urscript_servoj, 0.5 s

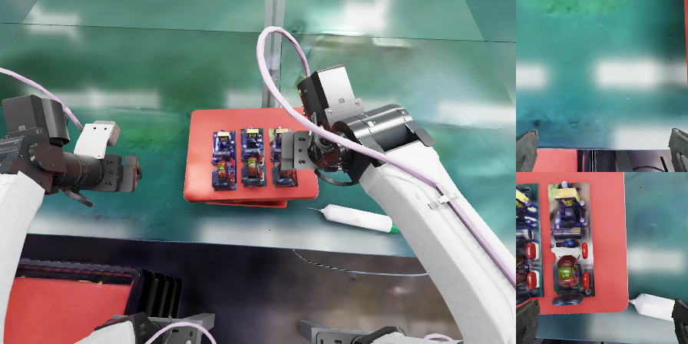R joints 24 93 90 -62 9 19, 363 -97 237, 45 2 -89, 5 -100 0, 89. L joints 19 82 71 -57 7 17, 313 313 198, 40 1 -92, 1 -100 0, 89. Camera 91 0 696, 44 2 -90, 5 -100 0
servoj([0.4209, 1.6222, 1.5705, -1.0759, 0.1645, 0.3297]) # right
rq_move(3) # right
servoj([0.3261, 1.4225, 1.2411, -1.0008, 0.1228, 0.2892]) # left
rq_move(2) # left

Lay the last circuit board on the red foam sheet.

servoj([0.2768, 1.4624, 1.3657, -1.0685, 0.1034, 0.2275]) # right
rq_move(0) # right
rq_move(0) # left
